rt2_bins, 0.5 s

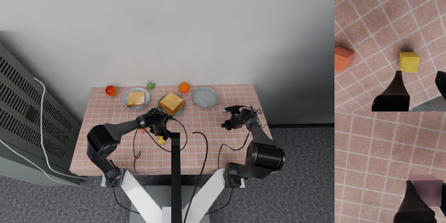R 254 -326 79, 25 6 -97, 22 -98 0, 31. L 197 61 83, 1 -6 -100, -53 -85 5, 53. Camera -194 10 976, 52 2 -85, 0 -100 -2

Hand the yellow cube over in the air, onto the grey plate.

0 150 135 130 130 132 130 186 130 127 114 135 130 124 114
